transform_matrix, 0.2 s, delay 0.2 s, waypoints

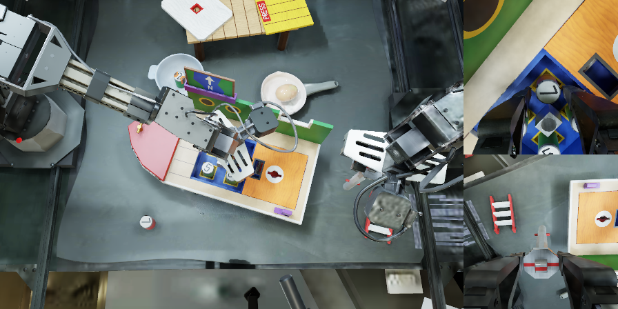R -154 -231 218, -1 0 -100, 33 94 -1, 38. L -69 0 48, 16 -30 -94, -88 -47 0, 35. Camera -313 20 825, 30 -1 -95, 0 -100 1
right matrix: -0.945 0.328 -0.013 -0.154 0.328 0.945 -0.004 -0.231 0.011 -0.008 -1.000 0.218; gripper: 0.038
left matrix: 0.446 -0.880 0.162 -0.069 -0.829 -0.475 -0.297 0.000 0.338 -0.002 -0.941 0.048; gripper: 0.035

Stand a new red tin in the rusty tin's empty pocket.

right matrix: -0.948 0.318 -0.003 -0.154 0.318 0.948 -0.002 -0.232 0.002 -0.003 -1.000 0.218; gripper: 0.028
left matrix: 0.446 -0.881 0.158 -0.070 -0.827 -0.473 -0.305 -0.001 0.344 0.005 -0.939 0.052; gripper: 0.032
